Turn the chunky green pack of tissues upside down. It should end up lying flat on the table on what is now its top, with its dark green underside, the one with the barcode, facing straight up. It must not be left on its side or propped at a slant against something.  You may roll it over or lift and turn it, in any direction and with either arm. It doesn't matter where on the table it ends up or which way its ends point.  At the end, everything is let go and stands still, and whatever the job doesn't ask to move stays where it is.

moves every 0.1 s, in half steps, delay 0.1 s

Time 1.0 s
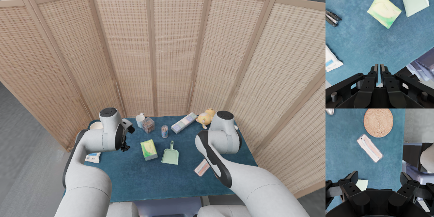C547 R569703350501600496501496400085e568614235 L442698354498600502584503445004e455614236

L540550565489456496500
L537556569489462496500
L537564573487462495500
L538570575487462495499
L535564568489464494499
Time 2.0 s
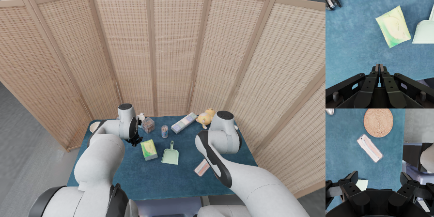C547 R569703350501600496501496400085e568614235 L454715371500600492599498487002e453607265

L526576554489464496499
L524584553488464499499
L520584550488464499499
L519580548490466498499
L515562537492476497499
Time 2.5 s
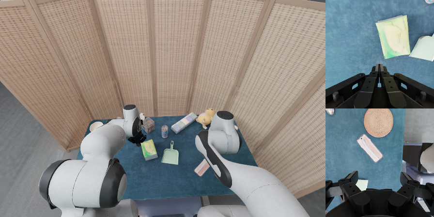C547 R569703350501600496501496400085e568614235 L459730379505599486599496511002e448608284

L512554532493480499499
L510546528494482501499
L509542525496482500499
L510540522496484500499
L509536520497486499499
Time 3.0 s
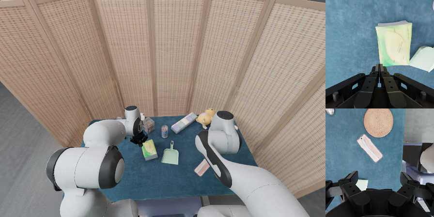C547 R569703350501600496501496400085e568614235 L461738383508598483597496523002e444610295

L506528517498490501499
L505526515498492501499
L505526515498492501499
L507528515498490501499
L507528515498490501499
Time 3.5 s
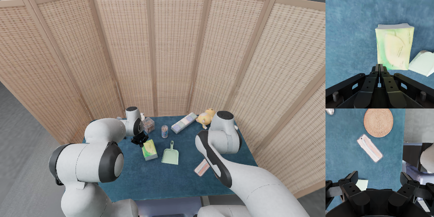C547 R569703350501600496501496400085e568614235 L462741384510598482596496528002e443612299

L506524513498492501499
L505518511
L502514510
L502512510
L501510508
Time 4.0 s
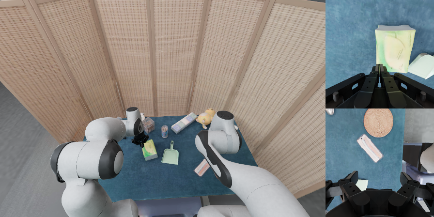C547 R569703350501600496501496400085e568614235 L462743385510598481595496531002e442613301

L501510508
L501510508
L501510506
L501510506
L502510505
L502510505
L502508505
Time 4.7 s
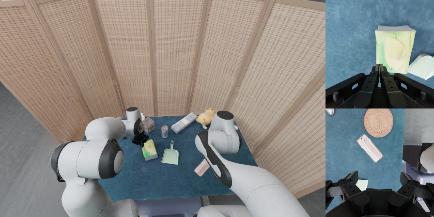C547 R569703350501600496501496400085e568614235 L462744385510598481595496532002e442613301

L502508505
L502508505
L502508505
L502508504
L502506504
L502504504
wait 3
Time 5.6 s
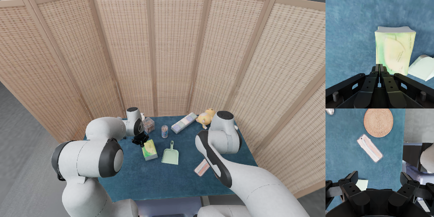C547 R569703350501600496501496400085e568614235 L462745386510598481595496532002e441613302

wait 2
L501522502
L502544504
L501558502
L500566500
L499560498
L498550496
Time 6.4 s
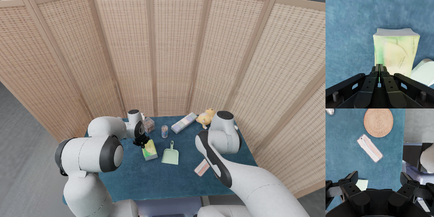C547 R569703350501600496501496400085e568614235 L463752387510598481595497532002e440616307

L497540499
L497532499
L497528499
L497532499
L495532498
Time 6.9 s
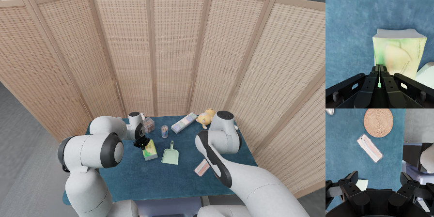C547 R569703350501600496501496400085e568614235 L463757387509598481595497532002e439618311

L492530497
L487530495
L480532494500500496499
L474534490503500492499
L466536487503500488499
L460540483506500484499
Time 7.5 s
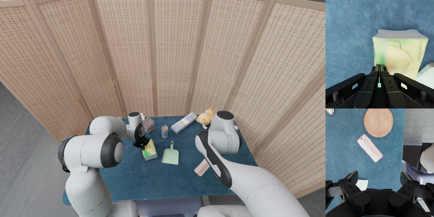C547 R569703350501600496501496400085e568614235 L462757387510598481595497532002e439618311

L454544481507500481499
L451550478506500480499
L454554475506500480499
L464556474507500477499
L478556475508502474499
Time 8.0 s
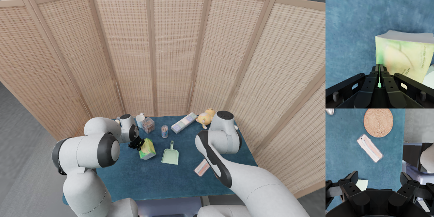C547 R569703350501600496501496400085e568614235 L454760386518597484594488533002e435618310

L493546479507502473499
L498532486508504474499
L497512488507502481499
L493498490507502486499
L492468488505502491499
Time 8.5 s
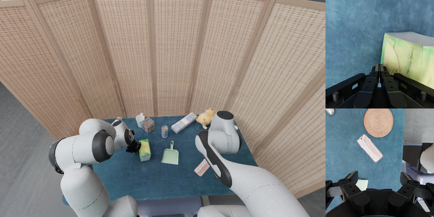C547 R569703350501600496501496400085e568614235 L451768384529595487591476533002e429621313

L490442487504502494499
L491402484500504509499
L494366481494504520499
L508362483489504534540
L526372489487502543540
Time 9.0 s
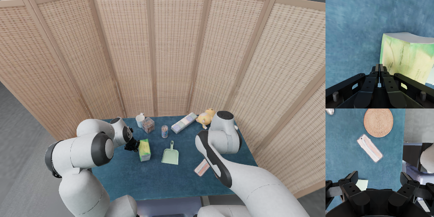C547 R569703350501600496501496400085e568614235 L449758385527595487592478532003e432617309

L548412494486500546540
L558448498484500542540
L552476499484498533540
L542490501485498526540
L532496503486498522540
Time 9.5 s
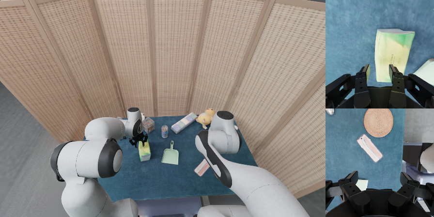C547 R569703350501600496501496400085e568614235 L458745386501598481595505531044e441613302

L524500505487498519536
L521500504486498517527
L517498503487498515519
L514496502489498514510
L512494501490498516500
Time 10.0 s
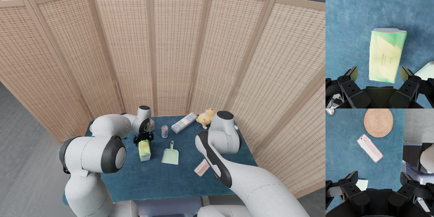C547 R569703350501600496501496400085e568614235 L464745387490597477593518531085e443616308

L511494500490498516500
L511494500490498516500
L505494498492498510500
L499494498492500506500
L493494494493500503500
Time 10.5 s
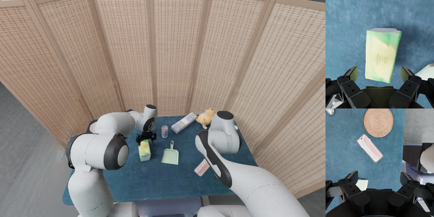C547 R569703350501600496501496400085e568614235 L468745389483595474592525531085e444618311

L489494494495500502500
L490492492495500502500
L491492491495500502500
L492492493495500502500
L492492493495500502500
L492492493495500502500
L491492491495500502500
L493492490495500502500
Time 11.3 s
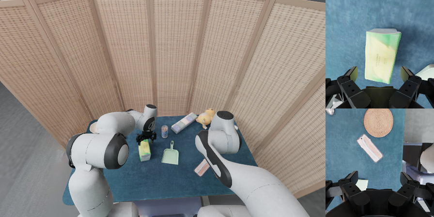C547 R569703350501600496501496400085e568614235 L467745389482595474591526531085e444618312

L494492492
L495494494
L495494494
L495494494
L495494494
L495494494
L498494495
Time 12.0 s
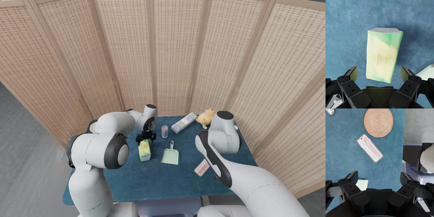C547 R569703350501600496501496400085e568614235 L467745388482594473591527531085e444618312

L498496496
L499496498
hold
hold
hold
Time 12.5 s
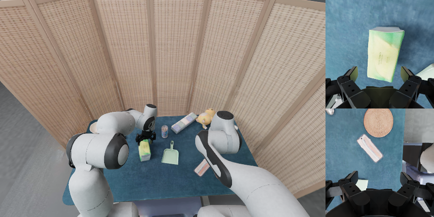C547 R569703350501600496501496400085e568614235 L466745388481594472591528531085e444619312

L506510504500506500500
L512522508500510500500
L518534511500514500500
L522544514499518498500
L514558516501514497500
L505570515501510497500
L487560510502504495500
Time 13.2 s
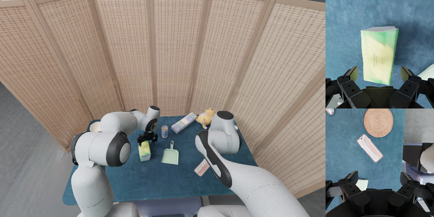C547 R569703350501600496501496400085e568614235 L468749388477593472592530524085e445621315

L474548505502502495500
L464532503505502496500
L459520501505502496500
L469524499506504495500
L478534495506504495500
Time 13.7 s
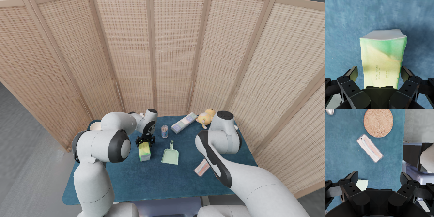C547 R569703350501600496501496400085e568614235 L463756388477593470592530524085e444623319

L489536496508504488500
L498536495507502481500
L501532497508502479500
L503526497508500479500
L505520496505500482460
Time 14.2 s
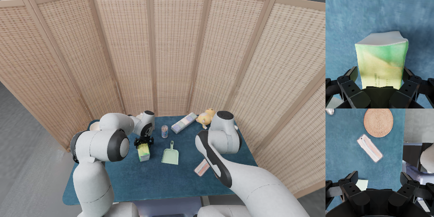C547 R569703350501600496501496400085e568614235 L461760389481594473594525523085e442624320

L506516495505500487460
L509510496504500489460
L511508495505500491460
L509506491503500492460
L509504491503500492460
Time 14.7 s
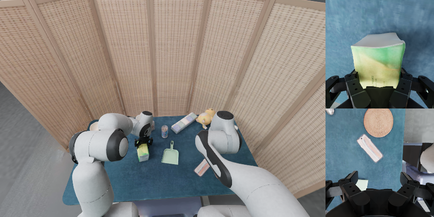C547 R569703350501600496501496400085e568614235 L461761389484595474595522523064e441624319

L509490491503500492460
L509478491503500492490
L509468491503500492490
L507458492503500492490
L505462491502500495490
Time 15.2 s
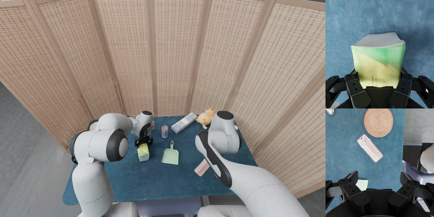C547 R569703350501600496501496400085e568614235 L461761389485595474595521524064e441623319

L501470488
L501478487
L502484484
L502486484
L501488487
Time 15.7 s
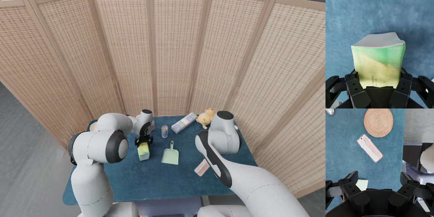C547 R569703350501600496501496400085e568614235 L462758390486596475595521524064e441622317

L499488487
L499490487
L499490487
L501490488
L501490488
L501490488
L500490489
L500490489
L498490490
L499492494
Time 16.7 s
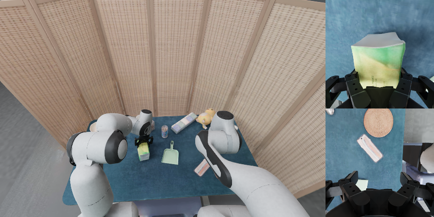C547 R569703350501600496501496400085e568614235 L462757389487596475595520524064e441621316

L500496496
hold
hold
hold
hold
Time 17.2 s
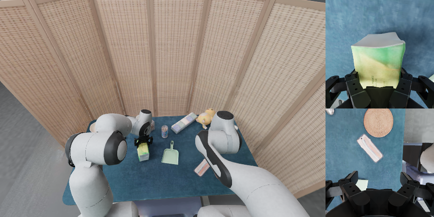C547 R569703350501600496501496400085e568614235 L462756388487596475595520524064e441620315

L502502504
L502502504
L502502504
L502502504
L502502504
L505496498502500490490
L510488493505500482490
L515484485510500469490
L517480475513500461490
L515480465515500456490
L512480459516502453490
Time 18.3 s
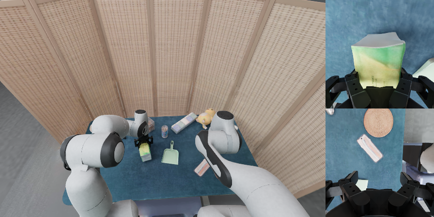C547 R569703350501600496501496400085e568614235 L466754386504597477597502525064e439618311

L512484458517502455490
L512488459517500455490
L515492460517500455490
L516494462517500455490
L514496463517500455490
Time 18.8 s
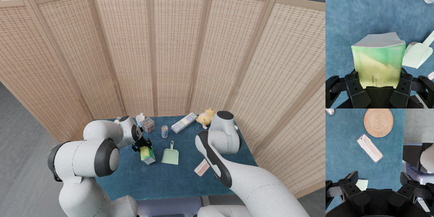C547 R569703350501600496501496400085e568614235 L470751379536592485591468524064e438613302

L515498465517502455490
L518502466516502453490
L521502464515502451490
L526502464513502450490
L528504465512502449490
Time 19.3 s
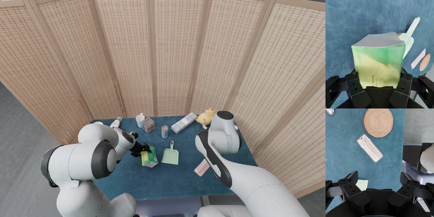C547 R569703350501600496501496400085e568614235 L472752371562578495577440520064e436613300

L529510472511504451490
L528518479508502455490
L526524489506502464490
L523528496503502472490
L519528503502502479490
